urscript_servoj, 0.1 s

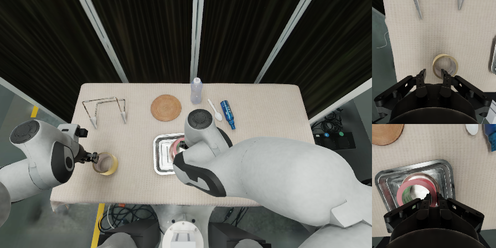R joints 15 11 12 -145 -6 156 -9, 405 -29 60, 0 0 -100, -4 -100 0, 14. L joints 25 -9 0 -162 0 154 -23, 330 403 100, 0 0 -100, 4 -100 0, 44. Camera 187 3 858, 39 2 -92, 5 -100 0
servoj([0.2689, 0.1995, 0.2179, -2.5258, -0.1117, 2.7181, -0.1627]) # right
rq_move(212) # right
servoj([0.4333, -0.1514, 0.0022, -2.8349, 0.0041, 2.6812, -0.3960]) # left
rq_move(123) # left

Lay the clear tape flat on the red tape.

servoj([0.2769, 0.2129, 0.2177, -2.5114, -0.1170, 2.7165, -0.1507]) # right
rq_move(254) # right
servoj([0.4327, -0.0783, 0.0019, -2.8320, 0.0034, 2.7524, -0.3958]) # left
